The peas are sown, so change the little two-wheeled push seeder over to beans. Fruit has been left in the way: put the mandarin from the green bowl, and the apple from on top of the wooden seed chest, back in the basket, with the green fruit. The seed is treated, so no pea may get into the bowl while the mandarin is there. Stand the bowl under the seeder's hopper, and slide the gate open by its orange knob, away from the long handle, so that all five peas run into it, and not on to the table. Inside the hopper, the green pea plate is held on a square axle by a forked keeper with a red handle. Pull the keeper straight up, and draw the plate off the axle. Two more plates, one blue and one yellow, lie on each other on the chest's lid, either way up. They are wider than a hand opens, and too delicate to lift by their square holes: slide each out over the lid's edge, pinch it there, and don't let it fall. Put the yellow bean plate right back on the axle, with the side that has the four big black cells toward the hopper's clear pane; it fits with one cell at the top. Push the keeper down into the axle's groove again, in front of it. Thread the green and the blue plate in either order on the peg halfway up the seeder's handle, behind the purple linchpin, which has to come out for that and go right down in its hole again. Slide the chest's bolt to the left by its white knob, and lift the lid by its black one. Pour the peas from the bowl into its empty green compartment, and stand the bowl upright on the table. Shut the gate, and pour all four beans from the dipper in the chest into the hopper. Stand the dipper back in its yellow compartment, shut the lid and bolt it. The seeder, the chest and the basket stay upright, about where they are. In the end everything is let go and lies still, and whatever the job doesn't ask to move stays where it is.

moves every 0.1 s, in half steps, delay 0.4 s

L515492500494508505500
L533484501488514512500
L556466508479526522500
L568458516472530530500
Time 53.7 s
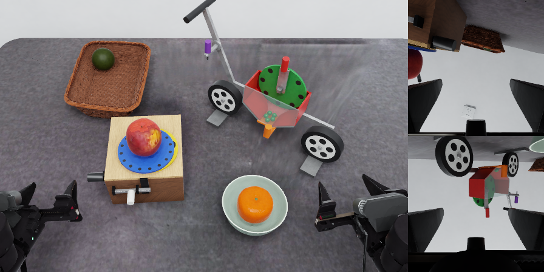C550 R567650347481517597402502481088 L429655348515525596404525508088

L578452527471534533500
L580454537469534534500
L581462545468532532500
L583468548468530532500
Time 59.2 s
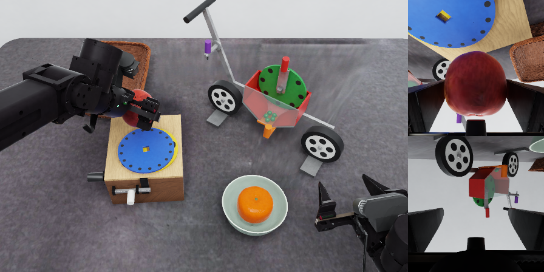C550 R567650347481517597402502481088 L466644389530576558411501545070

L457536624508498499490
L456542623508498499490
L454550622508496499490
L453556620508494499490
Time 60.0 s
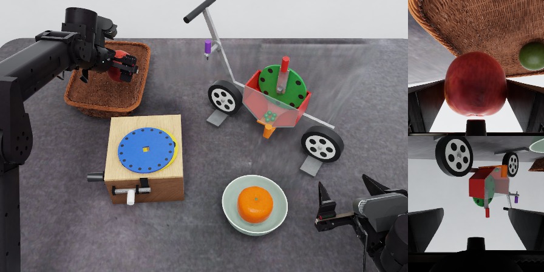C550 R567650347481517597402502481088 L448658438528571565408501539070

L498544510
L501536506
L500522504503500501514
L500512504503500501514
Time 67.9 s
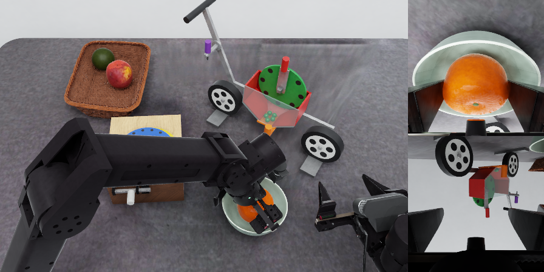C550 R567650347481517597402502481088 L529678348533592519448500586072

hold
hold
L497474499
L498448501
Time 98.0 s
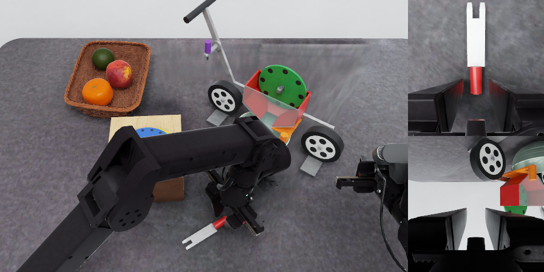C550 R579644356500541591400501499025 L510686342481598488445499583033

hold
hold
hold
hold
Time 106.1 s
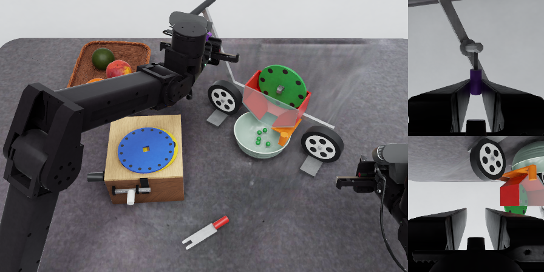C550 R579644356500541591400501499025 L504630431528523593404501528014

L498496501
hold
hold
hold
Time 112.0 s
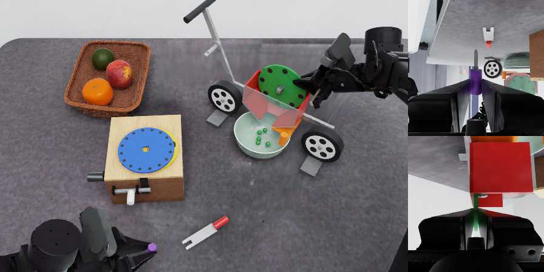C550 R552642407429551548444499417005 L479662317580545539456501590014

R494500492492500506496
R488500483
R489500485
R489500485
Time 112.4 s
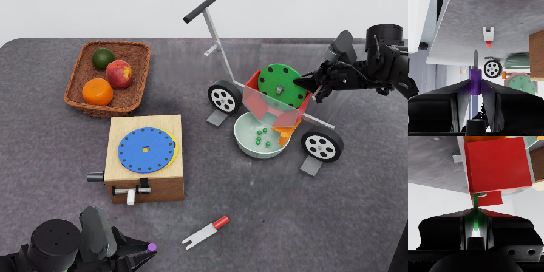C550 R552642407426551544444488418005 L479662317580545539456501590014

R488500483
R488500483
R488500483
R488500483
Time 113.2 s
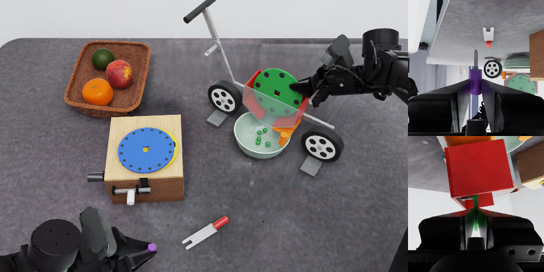C550 R549643403425551542444485419005 L479662317580545539456501590014

R498496496
R498496496
R498496496
R499498498
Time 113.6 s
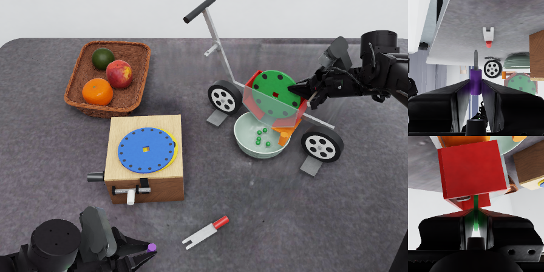C550 R548643402425551542444485419005 L479662317580545539456501590014

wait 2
R499480498
R499462498
R497446497503500501496
R498444496504500498496
R495436494510498493496
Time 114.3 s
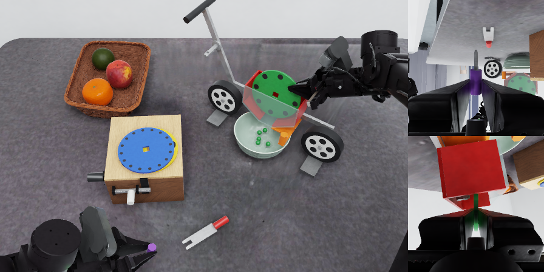C550 R548642402425551542444485419005 L479662317580545539456501590014

R497428493515500489496
R486424498518500486496
R477426503516502486496
R435450516508502492496
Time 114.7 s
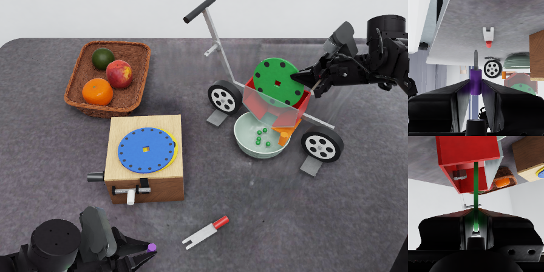C550 R548632402425550544444487418005 L479662317580545539456501590014

R403468528
R376498531499502498496
R374520532501502497496
R380546536503502497496
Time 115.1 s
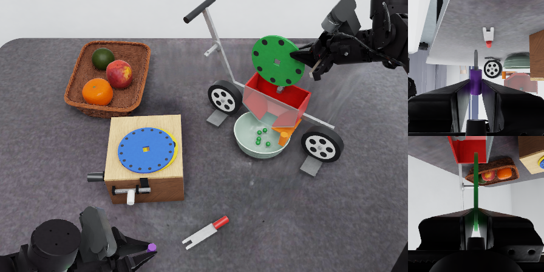C550 R543618402428550549444501417005 L479662317580545539456501590014

R390562543
R417570550504506498496
R439568554503508501496
R478542558503508503496
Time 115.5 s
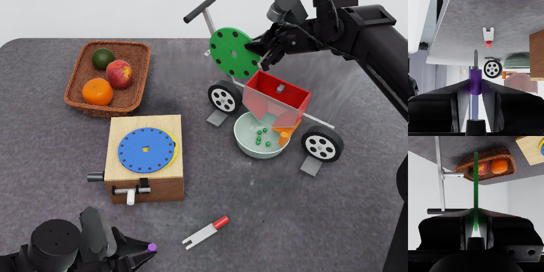C550 R519618406428551547446502416005 L479662317580545539456501590014

R505520561503506501496
R516502545
R514500527
R508504514
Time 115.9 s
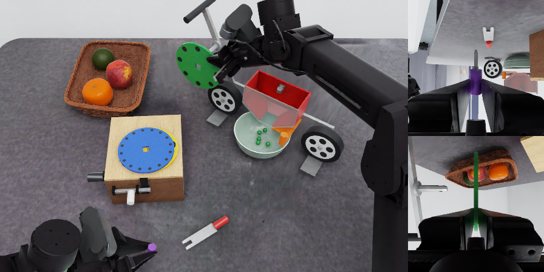C550 R503632413428552547446501416005 L479662317580545539456501590014

R506504513
R505504511
R503504507
R502504505
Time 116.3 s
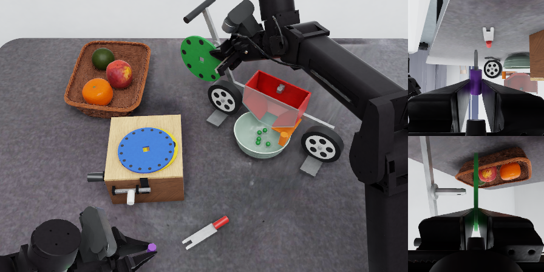C550 R505633420429551549444501417005 L479662317580545539456501590014

R502504504
R502504504
R502502504
R502502504
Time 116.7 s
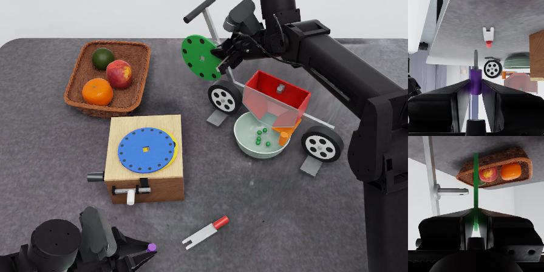C550 R506633421429551549444501417005 L479662317580545539456501590014

hold
hold
hold
R503498507
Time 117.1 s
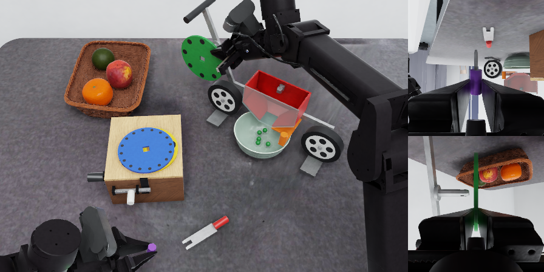C550 R506634421429551549444501417005 L479662317580545539456501590014

R508498512
R509502509
R508504508
R506502508
R505502506
R505500506
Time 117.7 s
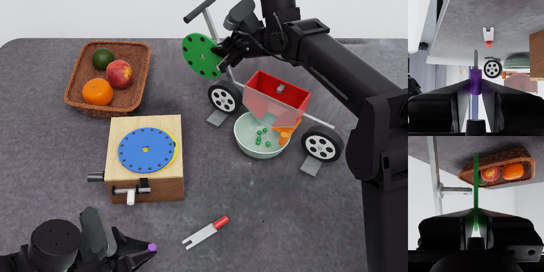C550 R506633423429551549444502417005 L479662317580545539456501590014

R505500506
R504502505
hold
hold
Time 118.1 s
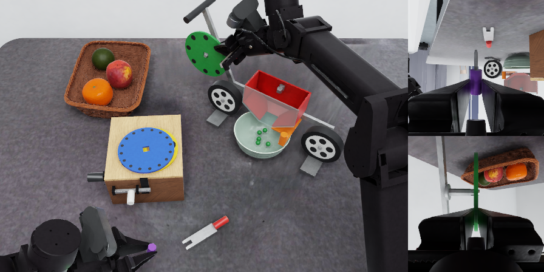C550 R508633425430551549444502418005 L479662317580545539456501590014

hold
R498502496
hold
hold
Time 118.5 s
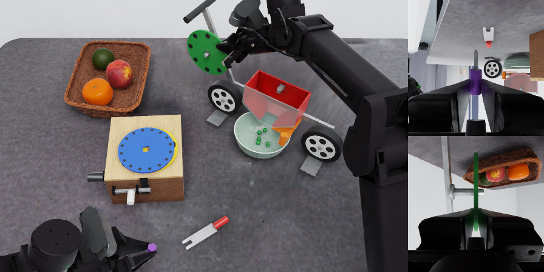C550 R509633426430551550443502418005 L479662317580545539456501590014

hold
R506500508
R513500518
R508502514
R512500517
R512498517
R512498517
R509500511
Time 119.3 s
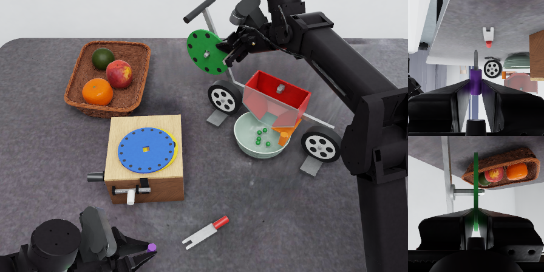C550 R509634427429551548444501417005 L479662317580545539456501590014

R507500510
R509500511
R508500512
R507502510
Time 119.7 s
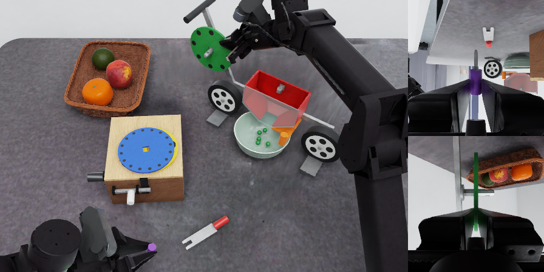C550 R511633430429551549444502417005 L479662317580545539456501590014

R505502506
R503500503
R500498500501500502514
R500498500501500502513
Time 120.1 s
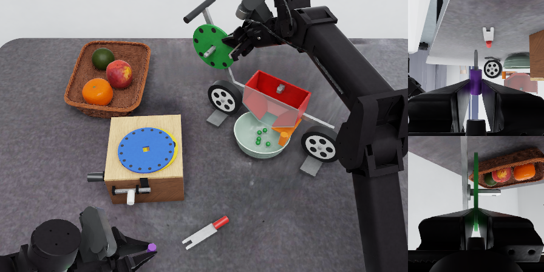C550 R513633432429551549444502417005 L479662317580545539456501590014

R501498502502502499510
R503496501
hold
hold
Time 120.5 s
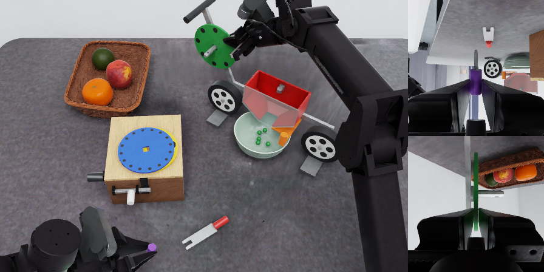C550 R513634433429551549444501417011 L479662317580545539456501590014

hold
hold
hold
hold
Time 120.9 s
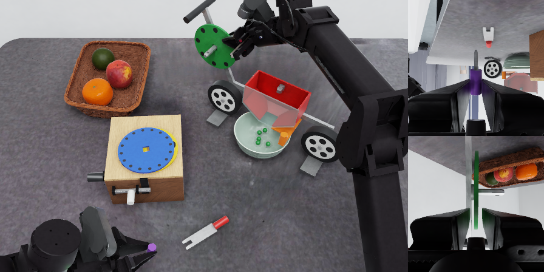C550 R513633433429551550444502417017 L479662317580545539456501590014

hold
R508494494
R518488487
R524482485
R526480484
R529478481
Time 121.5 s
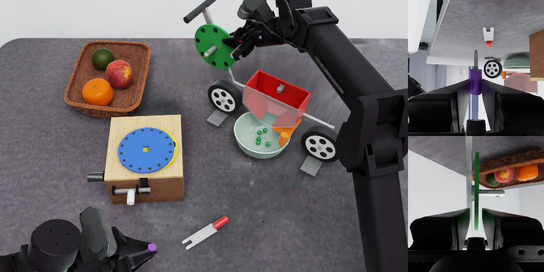C550 R514634433430551550443502418017 L479662317580545539456501590014

R533476476
R525478463499496498500
R512480453498492496500
R471496436496486491540
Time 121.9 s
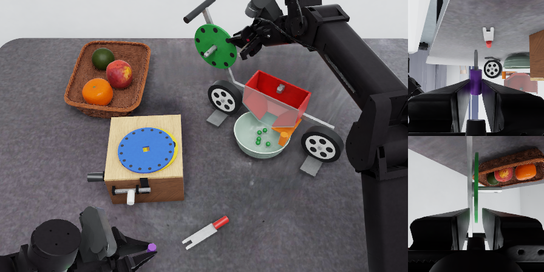C550 R518630430431551551442503418017 L479662317580545539456501590014

R436510421495482485540
R404526413494478483530
R397532417494478481511
R399538425492480482500
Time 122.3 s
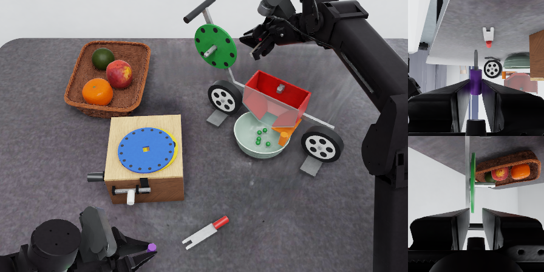C550 R522626423431552549444504417024 L479662317580545539456501590014

R399542427490482483500
R397546430491480484500
R396550433491480484500
R396552433491482484500
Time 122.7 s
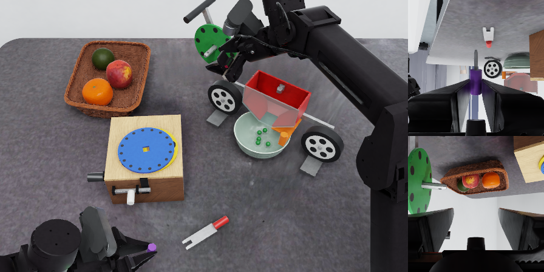C550 R503629408430561538457506410061 L479662317580545539456501590014

R396554433491482484500
R396558435491482484500
R402562437491484484500
R420562444492486486500
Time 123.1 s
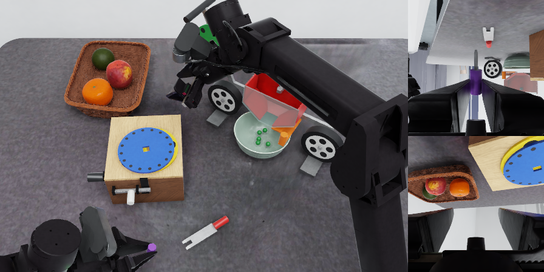C550 R482637394432569525471506404061 L479662317580545539456501590014

R433560449492488488500
R456546465494492492500
R472536477495496494500
R489522490498500495500
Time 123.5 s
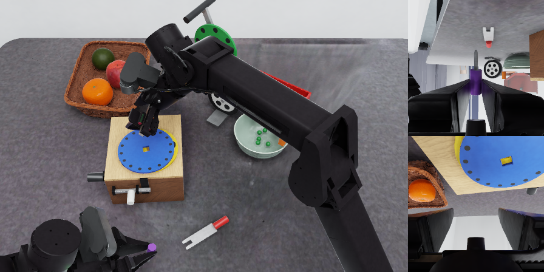C550 R461647381436576514484504401061 L479662317580545539456501590014

R498512496
R502508499
R503506501
R502506499
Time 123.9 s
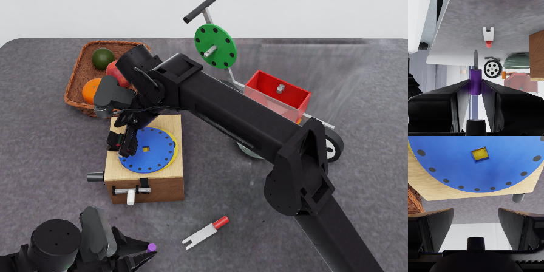C550 R453654375439579509490503401061 L479662317580545539456501590014

R502508499
R502508499
R502504499
hold
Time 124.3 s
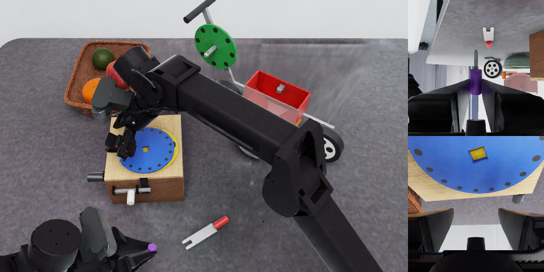C550 R452654375439579509489503401061 L479662317580545539456501590014

hold
hold
R502510499498500496500
R502520499498500495500
